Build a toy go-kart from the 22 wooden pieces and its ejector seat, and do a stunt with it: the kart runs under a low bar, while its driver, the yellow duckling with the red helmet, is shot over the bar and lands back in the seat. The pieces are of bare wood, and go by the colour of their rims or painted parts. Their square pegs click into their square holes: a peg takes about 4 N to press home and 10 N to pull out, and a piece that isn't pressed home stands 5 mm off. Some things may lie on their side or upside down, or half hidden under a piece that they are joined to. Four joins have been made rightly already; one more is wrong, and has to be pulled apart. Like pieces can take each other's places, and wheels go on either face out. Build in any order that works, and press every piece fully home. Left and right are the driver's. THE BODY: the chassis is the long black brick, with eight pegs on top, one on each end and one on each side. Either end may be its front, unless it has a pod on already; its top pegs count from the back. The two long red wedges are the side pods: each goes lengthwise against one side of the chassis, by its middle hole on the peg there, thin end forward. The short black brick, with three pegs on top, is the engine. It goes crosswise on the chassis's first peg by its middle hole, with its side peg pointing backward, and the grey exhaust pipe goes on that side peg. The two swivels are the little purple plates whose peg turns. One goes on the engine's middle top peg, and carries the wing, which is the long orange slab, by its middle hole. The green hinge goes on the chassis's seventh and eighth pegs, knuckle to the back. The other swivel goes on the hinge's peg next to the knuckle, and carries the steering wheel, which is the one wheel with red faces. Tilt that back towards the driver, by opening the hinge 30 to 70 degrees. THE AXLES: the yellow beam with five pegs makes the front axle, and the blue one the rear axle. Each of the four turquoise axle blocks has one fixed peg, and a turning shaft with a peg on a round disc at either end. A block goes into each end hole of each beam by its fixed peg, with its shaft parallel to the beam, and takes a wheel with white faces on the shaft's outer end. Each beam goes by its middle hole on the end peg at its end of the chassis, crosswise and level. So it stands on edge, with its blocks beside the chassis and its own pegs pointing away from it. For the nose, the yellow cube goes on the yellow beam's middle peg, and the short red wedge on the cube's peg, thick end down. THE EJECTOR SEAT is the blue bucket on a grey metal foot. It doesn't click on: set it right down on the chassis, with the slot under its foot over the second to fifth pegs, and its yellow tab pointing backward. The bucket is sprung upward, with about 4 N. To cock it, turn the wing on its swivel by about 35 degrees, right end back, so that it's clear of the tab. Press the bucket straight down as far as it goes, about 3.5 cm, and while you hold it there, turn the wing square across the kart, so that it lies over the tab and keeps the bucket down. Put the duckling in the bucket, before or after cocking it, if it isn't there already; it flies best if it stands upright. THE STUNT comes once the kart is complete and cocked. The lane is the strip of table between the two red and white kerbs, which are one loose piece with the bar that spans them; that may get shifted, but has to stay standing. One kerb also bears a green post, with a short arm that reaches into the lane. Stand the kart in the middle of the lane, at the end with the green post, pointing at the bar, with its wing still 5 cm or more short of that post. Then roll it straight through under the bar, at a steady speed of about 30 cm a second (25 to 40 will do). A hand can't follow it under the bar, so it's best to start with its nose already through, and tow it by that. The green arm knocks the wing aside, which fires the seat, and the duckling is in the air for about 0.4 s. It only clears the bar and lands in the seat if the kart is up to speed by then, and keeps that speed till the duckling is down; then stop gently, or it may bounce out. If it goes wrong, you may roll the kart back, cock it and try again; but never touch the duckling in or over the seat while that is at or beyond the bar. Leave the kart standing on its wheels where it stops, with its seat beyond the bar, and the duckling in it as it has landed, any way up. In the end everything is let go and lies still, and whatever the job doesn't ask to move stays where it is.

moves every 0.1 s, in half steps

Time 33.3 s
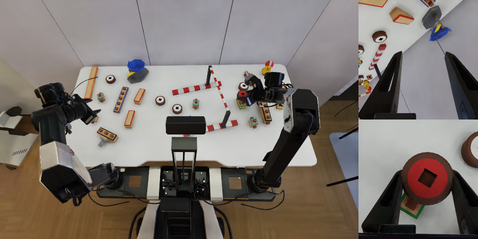C562 R573700390456572554577500564051 L413662353516573566437456564047

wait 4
R500482500
R500464500
R529440482501504498490
R558424469504508498490
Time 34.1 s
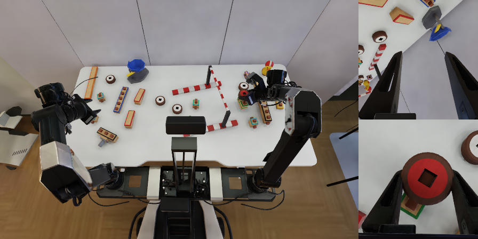C562 R575694387456573552577501563051 L413662353516573566437456564047

R596434445504514498490
R613452432504518498490
R613470423500520500490
R604476423502520501490
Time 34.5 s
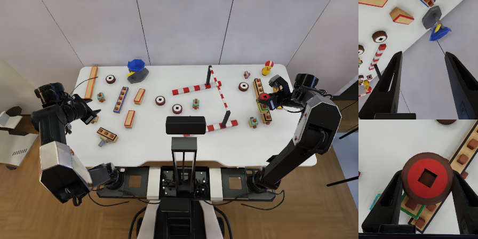C562 R595686375462573557583499556051 L413662353516573566437456564047

R567498449502514501490
R533518476500508500490
R506520494
R501510498
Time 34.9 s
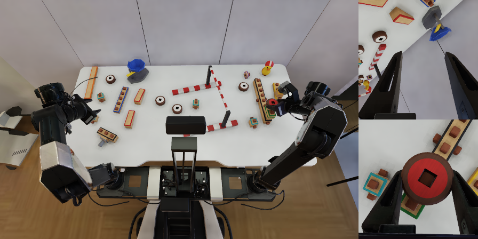C562 R601688370464573558585500552051 L413662353516573566437456564047

R503500499
hold
R503496499
R503496499
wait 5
R500504500501502503490
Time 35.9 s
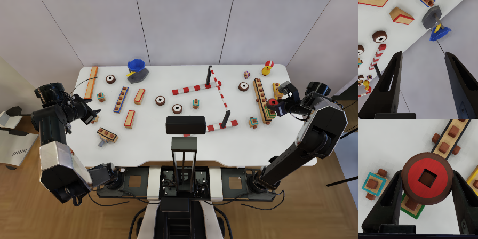C562 R601688370464572559585499552051 L413662353516573566437456564047

R500508500500504504490
R500512500
R500512500
R500512500
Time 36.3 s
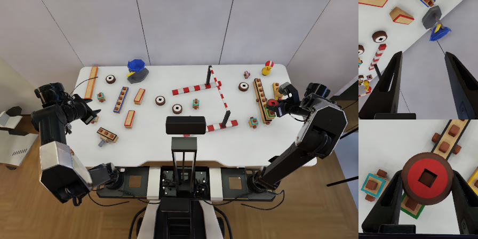C562 R601689370464572560586500551051 L413662353516573566437456564047

R500510500
R498510499
R498508499
R498506499
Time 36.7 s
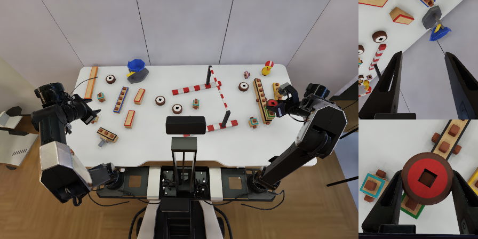C562 R601690370464572560586500551051 L413662353516573566437456564047

R498504499
R498504499
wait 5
R499508497497500501490
R500516493493500500490
R498520492491500499490
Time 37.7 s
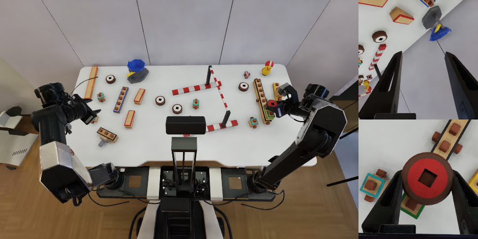C562 R601691370464572559586501551051 L413662353516573566437456564047

R498524487490502501490
R498530485487502502490
R497530482486502501490
R496536479483504501490
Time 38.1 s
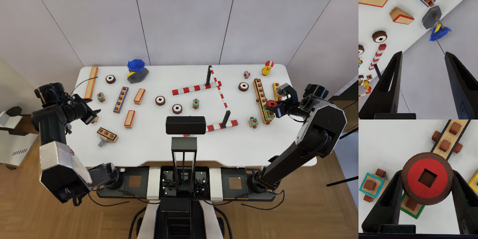C562 R601691370465572559586501551051 L413662353516573566437456564047

R495542476482506503490
R495542474482506503490
R495538476484500504490
R497540477484494504490
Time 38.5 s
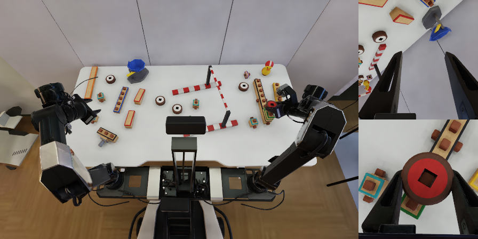C562 R601692370465572560586500550051 L413662353516573566437456564047

R496538479484496504490
R495536481482504503490
R496530484485504502490
R497524489490502501490
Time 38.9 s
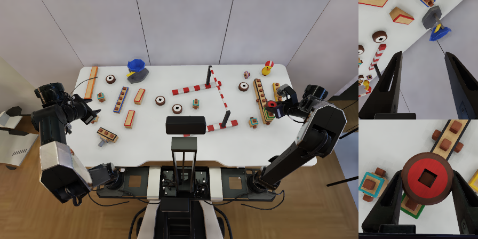C562 R601692370465572559586500551051 L413662353516573566437456564047

R498516492493500500490
R498510496497500501490
R500504500499500502490
R499500502500498500490
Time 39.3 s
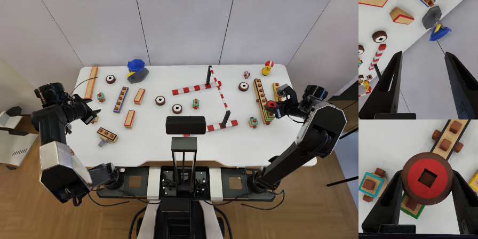C562 R601692370465572560586500551051 L413662353516573566437456564047

hold
hold
hold
hold
R499502502500500500518
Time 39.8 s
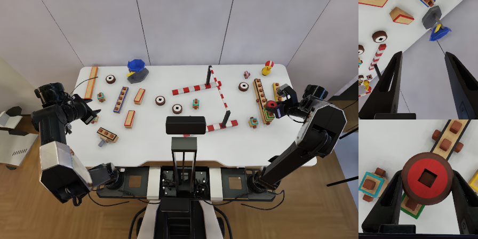C562 R601692370465572559586500551052 L413662353516573566437456564047

R499502502500500500518
R499502502500500500516
hold
hold
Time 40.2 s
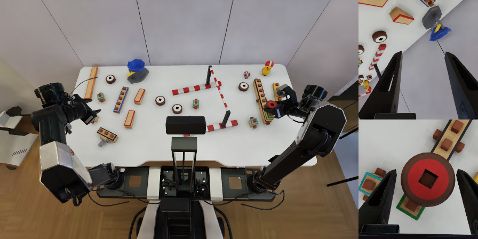C562 R601693370464573559586501551068 L413662353516573566437456564047

hold
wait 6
R507486488 L500506507500508507500
R513474478 L501510514501518514500
R509436466503496495500 L503522530502536532500
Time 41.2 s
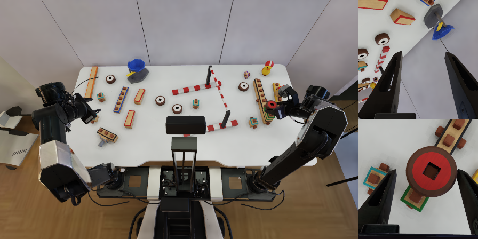C562 R601690366464573557585501552068 L413662355516574566447450568047

R497406459504492489500 L502536543502550543500
R460384465511486478500 L506544552501560549500
R434380474514480473500 L505548554500562551500
R410382474518474474500 L507550555501564549500
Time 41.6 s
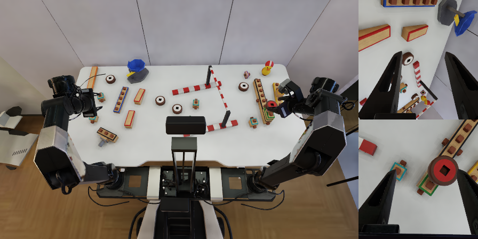C562 R593670360468575558579487560068 L414669365515577562500437578047

R411384473520476475500 L507552555501564549500
R416390466520478479500 L508552556501564549500
R420394466520478482500 L509552555499564548500
R444422473517484487500 L509554555499564548500
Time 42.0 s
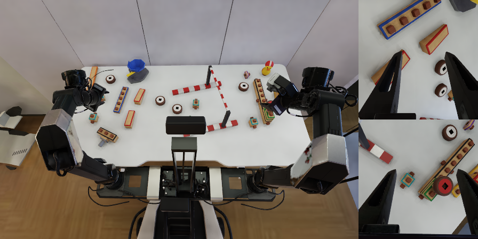C562 R579652354470573561568471567068 L415677374514580558550444566047

R460446481513488494500 L509554555500566547500
R483478490504496498500 L512554554500568547500
R492492498 L512554554500566547500
L514552555501566545500
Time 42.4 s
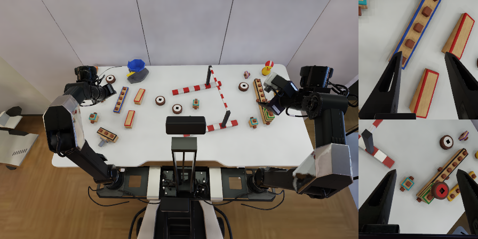C562 R574646352470571564564466569068 L417687384512584553593472525047

L515552553499568544500
L514560550499562541505
L514566550499558537505
L510562534499532521500
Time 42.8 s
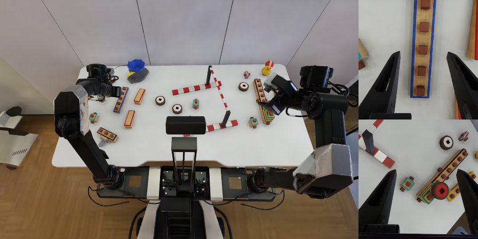C562 R574645352470571564564466569068 L419697394510586550599499483052

L506554522497508505500
L503532507
L502514501
L500504500
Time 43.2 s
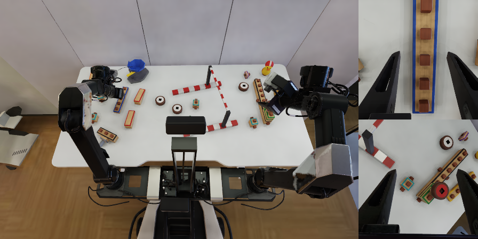C562 R574645352470571564564466569068 L419702396510587549598499481052

L502502501
hold
L505514508
L508526514
L510534515499502502500
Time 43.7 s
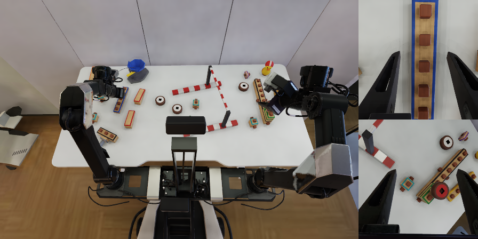C562 R574645352470571564564466569068 L420704398509586550598500481052

L508526507
L504520505
L502518508
L502520508
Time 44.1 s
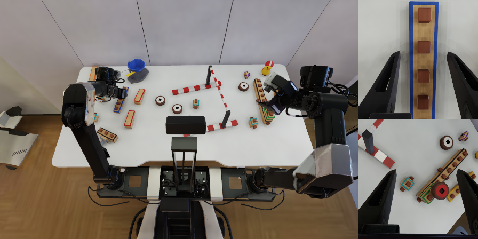C562 R574645352470571564564466569068 L421707399509586550598500481052

L503520507
L501518505
L501516505
L501516505
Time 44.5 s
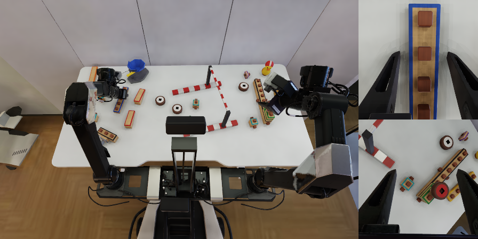C562 R574645352470571564564466569068 L421710401509586549598500481052

L501512503498500499460
L502506501500500500460
L500502500500500500460
L500502500500500500469
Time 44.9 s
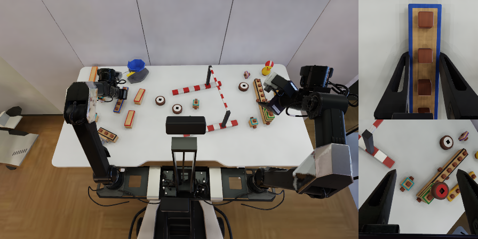C562 R574645352470571564564466569068 L421711401509586549598500481031

L500502500500500500469
L500502500500500500469
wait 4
L501484498
L501464498
L481442470500498500490
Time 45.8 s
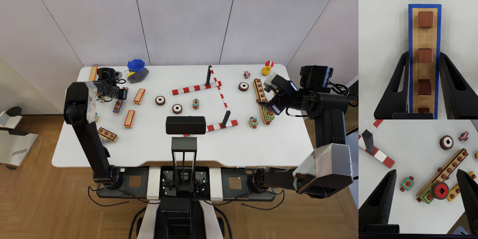C562 R574645352470571564564466569068 L421710400509588547598500481031

L462420447503496502490
L437428411503492502490
L428444387503492502490
L425458369502490501490
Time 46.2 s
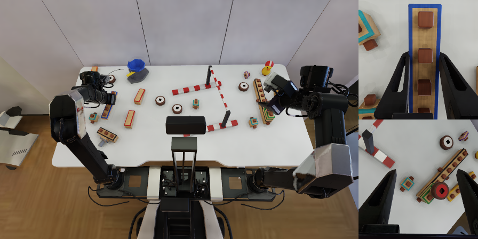C562 R574645352470571564564466569068 L410699382507588548599501483031

L430460367504488500490
L436466373506488501490
L440474378505488503490
L452496425503492502490
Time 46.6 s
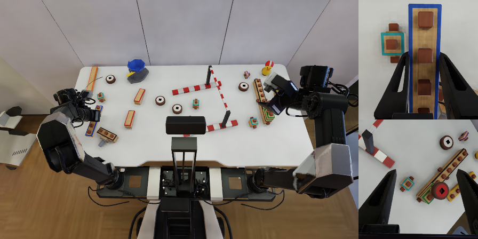C562 R574645352470571564564466569068 L398695360504587549599502489031

L463514469503494502490
L482514494
L493508496
hold
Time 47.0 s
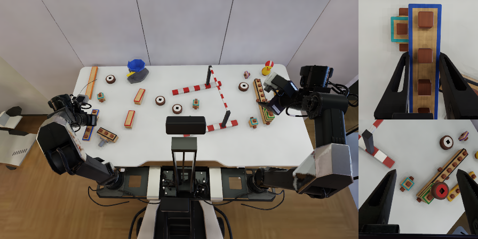C562 R574645352470571564564466569068 L395698358503587550599502490031

L497496501
L497496501
L497496501
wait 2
L487498499
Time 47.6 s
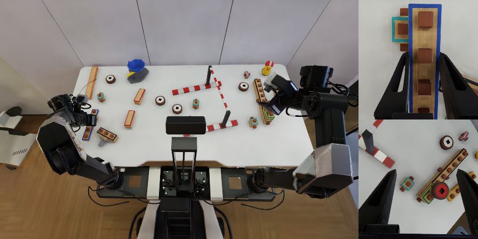C562 R574645352470571564564466569068 L395697358503586550599503490031

L478500498
L478502498
L484504500
L485504498
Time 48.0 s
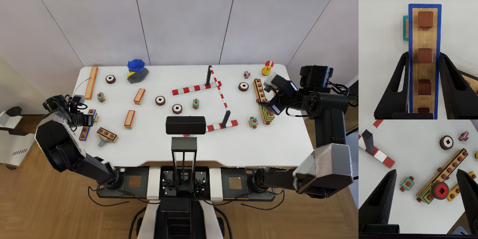C562 R574645352470571564564466569068 L391697357503586550599503490031

L485504498
L485502498
L489502498
L496506500
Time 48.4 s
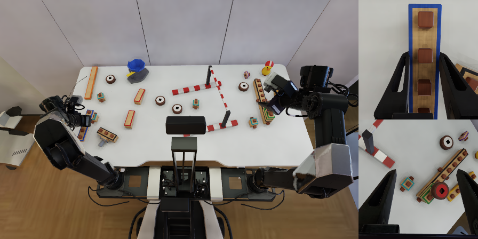C562 R574645352470571564564466569068 L389698357502586550599503490031

L500510500
L500508500
L501506498
hold
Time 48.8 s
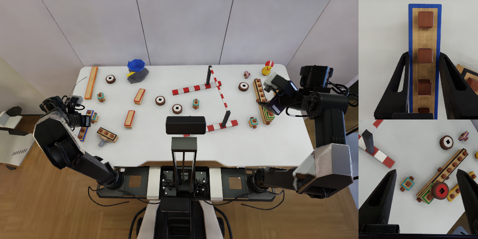C562 R574645352470571564564466569068 L388698357503586550599503490031

hold
L501506498499502497490
L502512497499504497490
L502514497
L501512498
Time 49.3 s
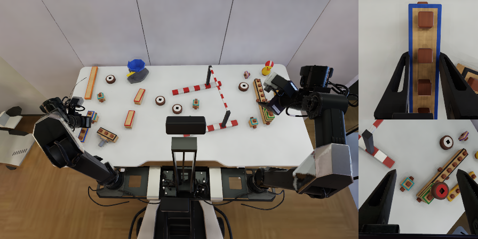C562 R574645352470571564564466569068 L389700357504586550599502489031

L500510500
L500510500
L501506498
hold
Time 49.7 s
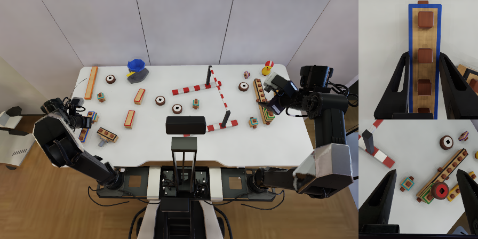C562 R574645352470571564564466569068 L389701357504587550599502488031

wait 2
L503508495497500498490
L505514491494500499490
L507518488492500498490
L508520486490500497490
L506518485490498497490
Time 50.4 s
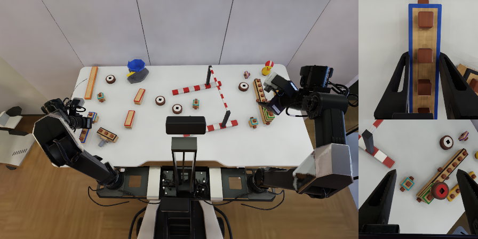C562 R574645352470571564564466569068 L389702357505587549599501488031

L508522484489500496490
L507526481489502496490
L508526479489502496490
L512526479489496496490
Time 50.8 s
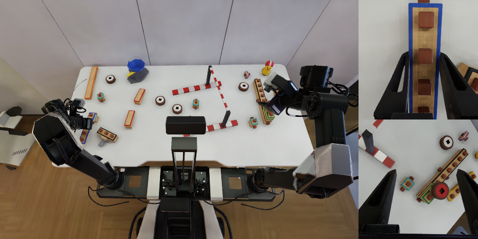C562 R574645352470571564564466569068 L389703356505587548599501487031

L513524482489492496490
L509522485490496497490
L507518488492502498490
L506516490493502496490
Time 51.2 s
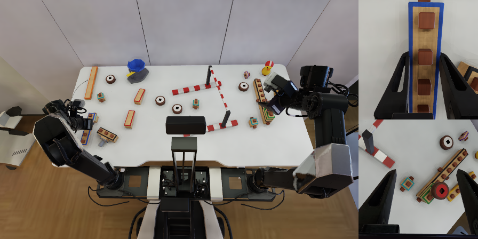C562 R574645352470571564564466569068 L389704355504588548599501490031

L506516490493502496490
L508516491493502496490
L508516491493500496490
L508516491493500496490
L508516491493500496490
L508516491493500496490
L508516491493500496490
L504508498497500498490
L502502504500502500490
L499496509503502499490
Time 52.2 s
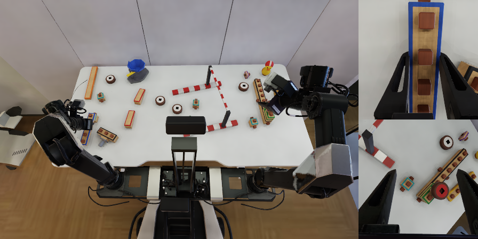C562 R574645352470571564564466569068 L389704355505588548599501489031

L497492512504502500490
L497494510
L499494506
L500496504
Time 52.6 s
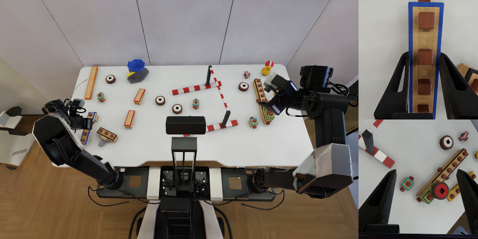C562 R574645352470571564564466569068 L389703356505587549599501489031

L500496504
L500498504
L500498504
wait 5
L503506495491498499490
L505510487481498500490
L509514485482500499490
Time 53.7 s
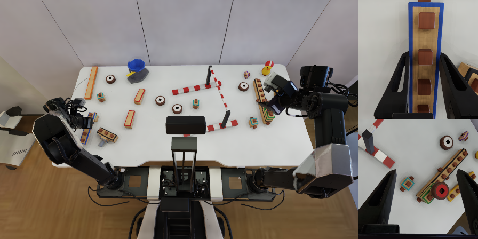C562 R574645352470571564564466569068 L389704356504589545599502489031

L509516485486500496490
L508514484491500495490
L509518482490500494490
L509524477488502493490
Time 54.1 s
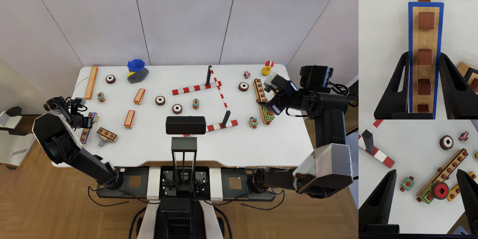C562 R574645352470571564564466569068 L389704356504590544599502488031

L512524477488502493490
L513528475488496493490
L515530474487492495490
L512528477487496495490
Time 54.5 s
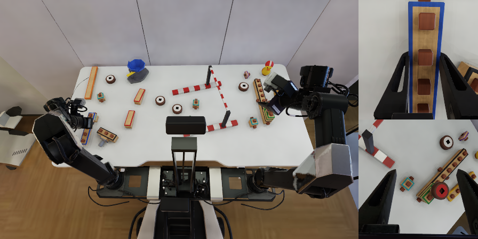C562 R574645352470571564564466569068 L389704356503590544600501490031

L509524482489502496490
L509522485490502494490
L509520485491500492490
L511520486491500492490
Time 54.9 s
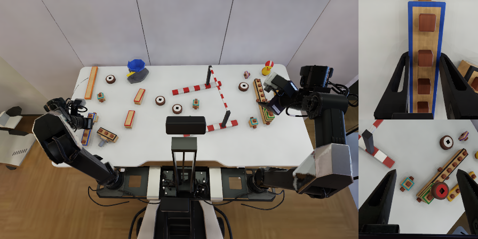C562 R574645352470571564564466569068 L389704355503590543599501490031

L509520485490500494490
L511520486491500495490
L511520486491500495490
L511520486491500495490
L511520486491502495490
L507512492495502497490
L503504502499502497490
L500498507503502499490
L497492512506502501490
L499494506
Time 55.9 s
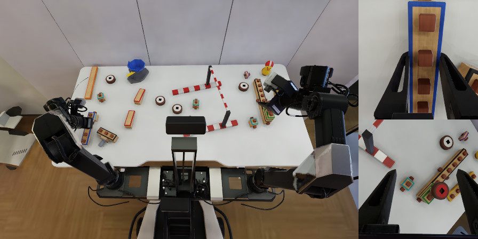C562 R574645352470571564564466569068 L389704356504590544599501489031

L501496503
hold
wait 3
L502504492487498499490
L506510485475498499490
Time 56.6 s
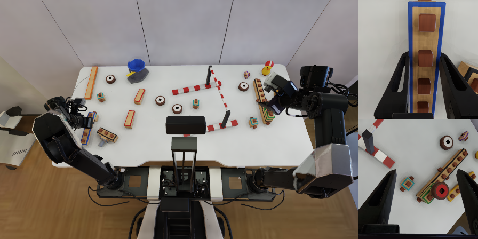C562 R574645352470571564564466569068 L389704356503591541599501489031

L505508491480500498490
L505510491488500497490
L506516485489500496490
L506516485490500497490
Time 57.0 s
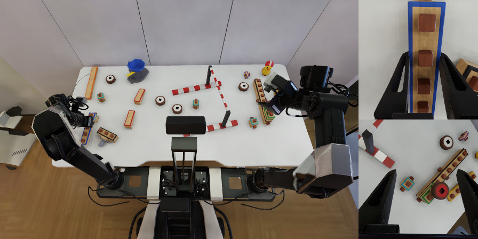C562 R574645352470571564564466569068 L389704356503593536599501489031

L507520481489500496490
L509526477487502495490
L508528475487502495490
L511530474487498495490
L514532476485492494490
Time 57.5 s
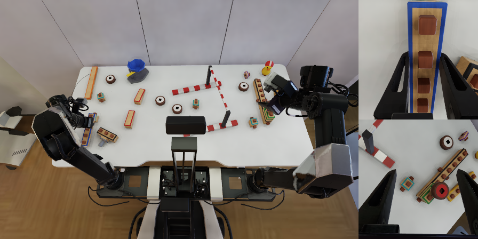C562 R574645352470571564564466569068 L389705355503594535599501489031

L510524483490496494490
L509520489492502493490
L507520488492502493490
L507520488491502495490
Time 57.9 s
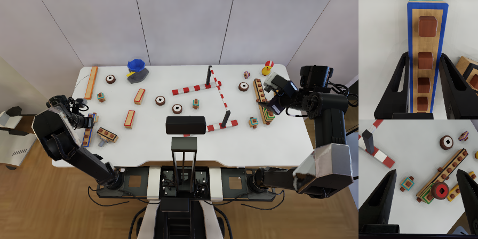C562 R574645352470571564564466569068 L389705354503594535600500490031

L508520486491502495490
L508520486491502495490
L508520486491502495490
L508520486491500495490
